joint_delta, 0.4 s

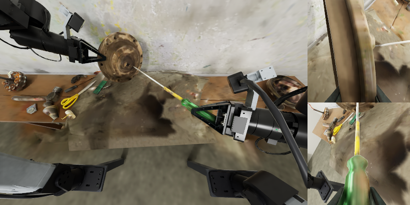R joints 23 47 38 -25 -36 25, 205 -114 227, 39 81 -43, 50 -58 -64, 26. L joints 7 109 100 -63 56 47, 422 220 242, 28 -81 -52, -83 -48 30, 28. Camera 107 4 451, 47 3 -88, 3 -100 -2

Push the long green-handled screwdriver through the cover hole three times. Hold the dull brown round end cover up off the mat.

R500500500498500499474 L481451450551482450472
